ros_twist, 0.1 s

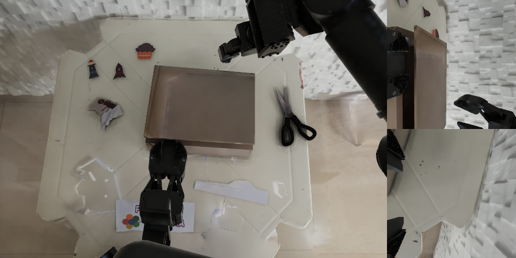R 579 -117 95, 29 3 -96, 24 -97 4, 65. L 361 55 89, 96 -7 -26, -7 -100 0, 0. Camera 153 -4 843, 31 1 -95, 0 -100 -1

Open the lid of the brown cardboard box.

right_twist: {linear: {x: -0.015, y: -0.136, z: 0.033}, angular: {x: -0.04, y: 0.06, z: 0.34}}
right_gripper: {position: 0.060}
left_twist: {linear: {x: 0.038, y: -0.005, z: 0.174}, angular: {x: -0.03, y: -0.04, z: 0.00}}
left_gripper: {position: 0.000}
